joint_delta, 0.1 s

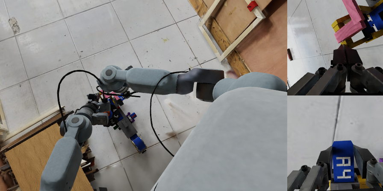R joints -42 71 -7 73 115 45 83, 424 -212 65, -2 -15 -99, -95 30 -3, 31. L joints 12 -67 63 -75 30 4 20, 507 -115 148, 36 -60 -71, -43 57 -70, 1. Camera 124 44 1181, 19 -26 -95, -80 -60 0

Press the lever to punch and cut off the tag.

R498498502502504498498469 L501519502449500530511501
